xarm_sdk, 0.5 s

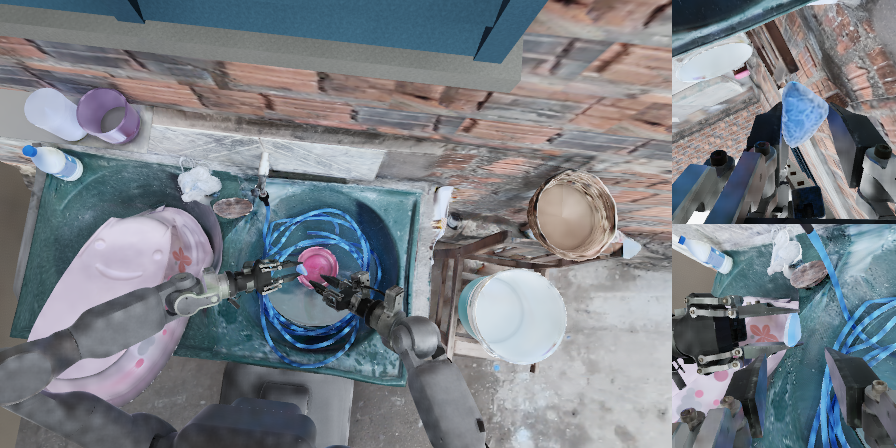R 428 -108 244, 34 80 -50, 45 -60 -66, 41. L 452 -52 212, 33 -88 -35, 88 14 46, 29. Camera 418 -153 1349, 14 1 -99, 12 -99 0
right.set_servo_cartesian([427.9, -108.2, 243.8, -127.0, -34.2, 0.0])
right.set_gripper_position(394)
left.set_servo_cartesian([452.5, -52.5, 211.9, 127.4, 54.5, 52.6])
left.set_gripper_position(277)

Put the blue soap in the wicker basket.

right.set_servo_cartesian([428.0, -107.5, 243.4, -127.0, -34.2, 0.1])
right.set_gripper_position(381)
left.set_servo_cartesian([450.7, -56.9, 211.9, 126.7, 54.5, 51.1])
left.set_gripper_position(4)
